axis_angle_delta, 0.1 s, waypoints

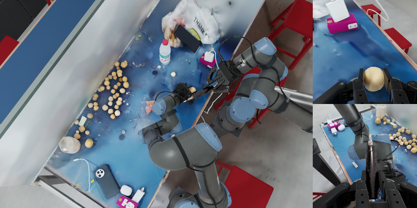R 199 -238 333, 39 64 -67, 85 -52 0, 24. L 272 -310 30, -30 -76 -58, -93 37 0, 35. Camera 199 181 1413, 15 -22 -96, -86 -51 -2

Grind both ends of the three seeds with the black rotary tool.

right position: 0.0 0.0 0.0; rotation: 0.73 0.16 -0.67 0.1; gripper: 0.0
left position: 0.0 0.0 1.0; rotation: 0.53 -0.74 0.42 3.4; gripper: 0.0
